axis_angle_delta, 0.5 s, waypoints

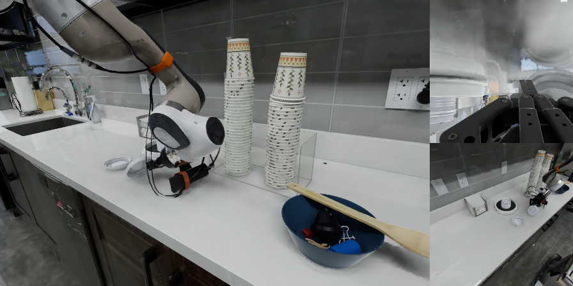R 559 24 32, 8 85 -52, -99 11 3, 1. Camera 130 -571 358, 75 57 -34, 59 -80 -5

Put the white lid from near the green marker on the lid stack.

position: -1.1 -3.1 3.1; rotation: -0.99 0.10 0.05 13.0; gripper: 6.5
